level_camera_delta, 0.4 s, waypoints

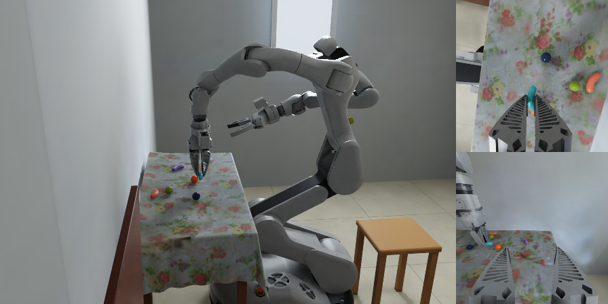R 15 639 2056, -93 36 -10, -11 -1 99, 119. L -119 747 1782, -1 100 0, -96 -1 -29, 19. Camera 811, 0 34 94, 100 0 0

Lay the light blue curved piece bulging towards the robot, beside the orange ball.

R500500500500500500501 L504508510500523498494
